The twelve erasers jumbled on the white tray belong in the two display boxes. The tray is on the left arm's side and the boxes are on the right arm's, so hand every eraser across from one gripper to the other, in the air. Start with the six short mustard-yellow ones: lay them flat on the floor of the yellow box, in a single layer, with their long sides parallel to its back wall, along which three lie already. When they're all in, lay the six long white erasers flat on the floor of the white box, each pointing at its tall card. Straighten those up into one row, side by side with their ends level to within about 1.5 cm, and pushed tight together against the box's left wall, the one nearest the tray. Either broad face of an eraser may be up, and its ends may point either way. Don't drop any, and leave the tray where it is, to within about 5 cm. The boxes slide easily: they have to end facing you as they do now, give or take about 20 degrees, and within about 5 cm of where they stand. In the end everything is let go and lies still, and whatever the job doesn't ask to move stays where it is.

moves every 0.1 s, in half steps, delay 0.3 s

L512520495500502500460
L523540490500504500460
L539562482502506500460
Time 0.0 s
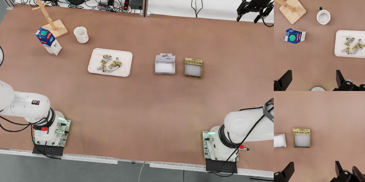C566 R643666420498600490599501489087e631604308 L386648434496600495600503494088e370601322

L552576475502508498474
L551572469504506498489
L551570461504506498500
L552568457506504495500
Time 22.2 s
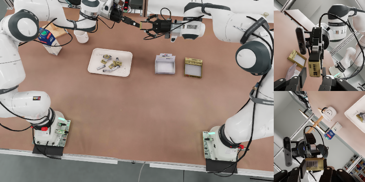C566 R507696443402514516498569428039e615622340 L502696443591517463485429431036e373637378

R582506454501490468490 L447524487523508528500
R580516450501490468490 L448532485523508528500
R588522450503488468490 L450540484523508530500
R590526450503486466490 L454548482525506532500
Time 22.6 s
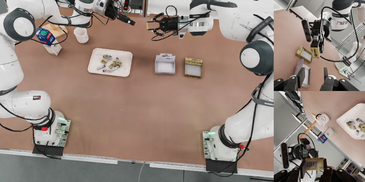C566 R518698442405528510513569428039e617620337 L494697445588530464490436424042e372632374

R586526452503488468490 L460550482525506530500
R584528454505488467490 L466556477525508532500
R584530452505486467490 L468558475527510532500
R578528453505486469490 L474556476527510530500
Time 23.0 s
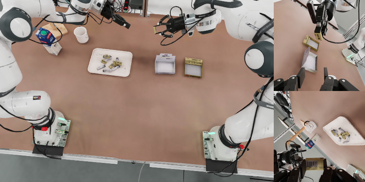C566 R531703439411545504530566431039e619617334 L487702443582546465497443418042e372627370

R580530452505486469490 L476556474527512530500
R580532452507486467490 L475558472527514532500
R574530453507486469490 L478556474525514530500
R576530453507484469490 L480556474525514532500
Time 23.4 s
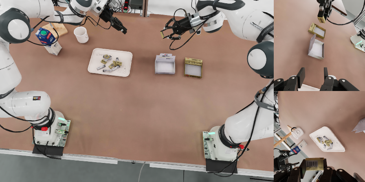C566 R542710436420560499546561436039e620615332 L482710440573560468501452412042e373623366

R578532453507484469490 L480558474525514534500
R572528453507486471490 L482554476521514532500
R574530453509484471490 L481552474519514532500
R576532453511484469490 L480554474519514532500
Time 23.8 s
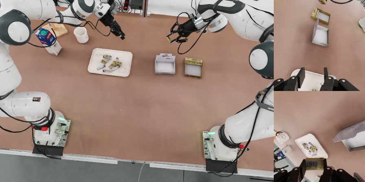C566 R553717433430571494560555441039e621614331 L478717437562572470501461408042e376620362

R570530455511484471490 L480550478519514530500
R570532457513484469490 L480552476519514532500
R571534459515482468490 L480554474517516535500
R567532460515484470490 L484550475517514533500
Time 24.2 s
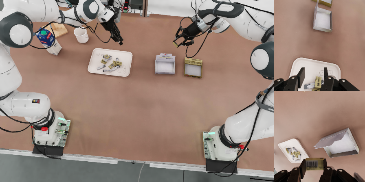C566 R566724429444583490574544449039e622613329 L474727433546585474500470404042e380618359

R567534460515482470490 L484550475515516533500
R570536457515482468490 L484552475515518533500
R567534460515482470490 L484548477513516531500
R567536460515482470490 L486550477513516531500
